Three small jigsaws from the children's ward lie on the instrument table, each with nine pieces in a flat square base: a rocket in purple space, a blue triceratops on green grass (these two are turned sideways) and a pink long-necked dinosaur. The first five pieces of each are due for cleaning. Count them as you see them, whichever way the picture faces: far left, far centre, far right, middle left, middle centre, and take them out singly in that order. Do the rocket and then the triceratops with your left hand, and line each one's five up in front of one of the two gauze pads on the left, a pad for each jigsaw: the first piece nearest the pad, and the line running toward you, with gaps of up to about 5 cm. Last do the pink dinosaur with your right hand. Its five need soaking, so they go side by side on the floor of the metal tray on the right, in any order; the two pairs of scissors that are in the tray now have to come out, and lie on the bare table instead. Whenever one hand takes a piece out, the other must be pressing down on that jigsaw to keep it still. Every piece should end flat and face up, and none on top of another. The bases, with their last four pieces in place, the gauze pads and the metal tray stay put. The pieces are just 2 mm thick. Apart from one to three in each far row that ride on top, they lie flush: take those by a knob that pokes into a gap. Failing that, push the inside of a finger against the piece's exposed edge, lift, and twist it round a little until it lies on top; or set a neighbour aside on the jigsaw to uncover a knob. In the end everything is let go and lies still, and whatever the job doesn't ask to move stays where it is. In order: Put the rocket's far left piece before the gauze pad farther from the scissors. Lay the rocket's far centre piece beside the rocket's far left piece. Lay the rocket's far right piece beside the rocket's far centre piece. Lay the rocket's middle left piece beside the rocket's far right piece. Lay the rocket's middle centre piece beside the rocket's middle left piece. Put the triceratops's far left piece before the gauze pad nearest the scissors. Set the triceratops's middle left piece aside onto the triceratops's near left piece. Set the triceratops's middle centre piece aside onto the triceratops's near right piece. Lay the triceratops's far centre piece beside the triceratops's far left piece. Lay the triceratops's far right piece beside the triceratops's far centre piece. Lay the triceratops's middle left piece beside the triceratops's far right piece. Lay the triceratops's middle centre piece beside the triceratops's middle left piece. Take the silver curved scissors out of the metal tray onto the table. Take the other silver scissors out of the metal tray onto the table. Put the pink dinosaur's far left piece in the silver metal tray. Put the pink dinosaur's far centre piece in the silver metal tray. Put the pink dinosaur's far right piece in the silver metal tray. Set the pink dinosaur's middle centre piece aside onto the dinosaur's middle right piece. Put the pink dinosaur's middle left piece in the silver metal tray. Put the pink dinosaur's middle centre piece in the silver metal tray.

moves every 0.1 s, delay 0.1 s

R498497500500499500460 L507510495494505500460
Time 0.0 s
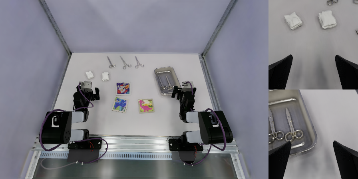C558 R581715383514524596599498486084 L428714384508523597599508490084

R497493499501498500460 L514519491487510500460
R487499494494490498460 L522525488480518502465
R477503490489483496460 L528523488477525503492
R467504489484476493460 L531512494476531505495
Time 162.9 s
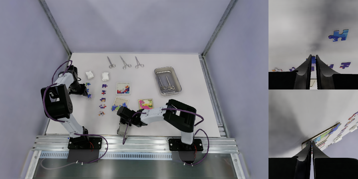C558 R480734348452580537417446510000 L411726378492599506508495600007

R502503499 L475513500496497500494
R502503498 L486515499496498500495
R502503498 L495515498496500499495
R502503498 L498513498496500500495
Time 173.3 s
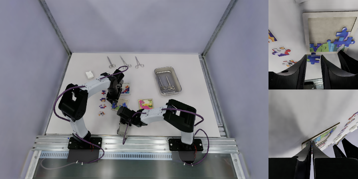C558 R480734348452580537417446510000 L466725362503600508596499471026

R502503499
R502503498
R502503498 L502501502
R502503498 L496500503501510499490
R502503499 L491500504501520499490
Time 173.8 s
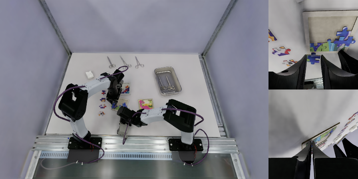C558 R480734348452580537417446510000 L466725362503600508596499470026

R502503499 L481500506502530500490
R502503498 L473500507502535500490
R502503498 L462500508503541501490
R502503498 L455500507504546501490
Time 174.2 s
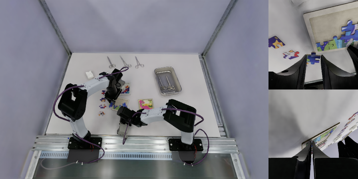C558 R480734348452580537417446510000 L462725364505600507586500448026

R502503499 L449500508505551503490
R502503499 L445500510505555504490
R502503498 L443501512506556505490
R502503498 L443502512506555507490
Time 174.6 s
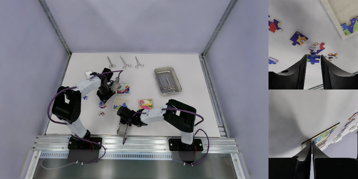C558 R480734348452580537417446510000 L447724366505600508557504418026

R502503499 L443503510506552508490
R502503499 L444503509506550509490
R502503498 L447505506504542509490
R502503498 L451507503503535508490
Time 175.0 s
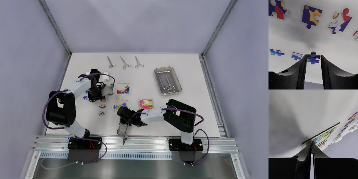C558 R480734348452580537417446510000 L427724368503599511511510401026

R502503498 L461511498500524506490
R502503499 L469514494498515505490
R502503498 L481517490495506503490
R502503498 L489521488493500501490
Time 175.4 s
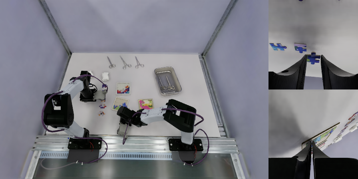C558 R480734348452580537417446510000 L418726368501600510495510401026

R502503498 L495522487492498500490
R502503498 L496525486491498500490
R502503499 L497522486491498500490
R502503498 L497519487492498500490
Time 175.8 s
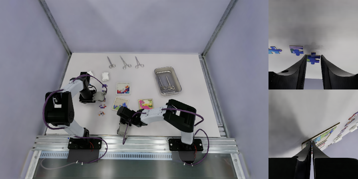C558 R480734348452580537417446510000 L417729367500600506495506400026

R502503498 L497515489494498500490
R502503498 L497512490496498500490
R502503498 L497510491496498500490
R502503498 L497510491496498500490
